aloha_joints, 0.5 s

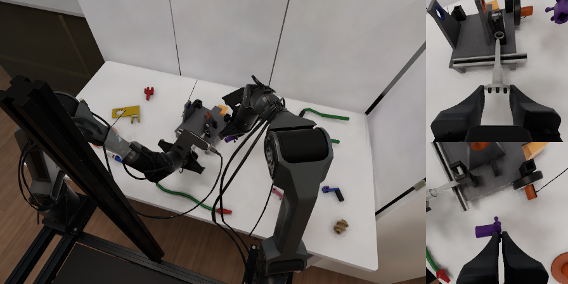R joints 24 106 -73 9 48 -34, 352 -122 118, 13 21 -97, 79 -62 -2, 6. L joints -69 112 -51 80 43 -115, 267 14 74, 71 -7 -71, -28 -94 -19, 35. Camera -159 -195 799, 55 16 -82, 29 -96 0
[-1.202, 1.946, -0.882, 1.399, 0.750, -2.009, 0.35, 0.410, 1.850, -1.268, 0.165, 0.837, -0.586, 0.06]

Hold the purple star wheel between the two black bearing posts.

[-1.200, 1.949, -0.885, 1.405, 0.743, -2.011, 0.00, 0.340, 1.807, -1.087, 0.713, 0.564, -1.348, 0.00]
